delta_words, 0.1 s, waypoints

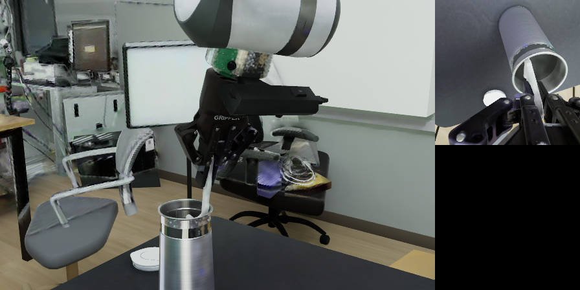R -17 229 702, -24 95 18, -84 -11 -53, 12. Camera 513, 0 25 97, 100 0 0

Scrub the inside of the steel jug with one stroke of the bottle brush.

R right 8 up 56 away 5 tipaway 0 close 12
